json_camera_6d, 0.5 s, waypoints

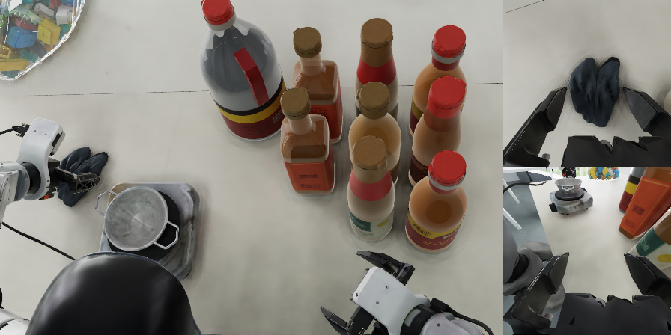R 122 152 757, -61 -28 74, 57 -80 17, 80. L -293 4 969, 36 -9 93, 90 28 -32, 81. Camera 840, -19 -39 -90
{"right": {"position": [0.122, 0.152, 0.757], "rotation": [-0.543, -0.529, -0.652, 0.573, -0.801, 0.173], "gripper": 0.080}, "left": {"position": [-0.293, 0.004, 0.969], "rotation": [0.236, -0.955, -0.181, 0.902, 0.285, -0.325], "gripper": 0.081}}

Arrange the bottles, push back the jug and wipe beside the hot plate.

{"right": {"position": [0.122, 0.152, 0.757], "rotation": [-0.543, -0.529, -0.652, 0.573, -0.801, 0.173], "gripper": 0.080}, "left": {"position": [-0.293, -0.003, 0.973], "rotation": [0.232, -0.957, -0.174, 0.906, 0.277, -0.319], "gripper": 0.050}}
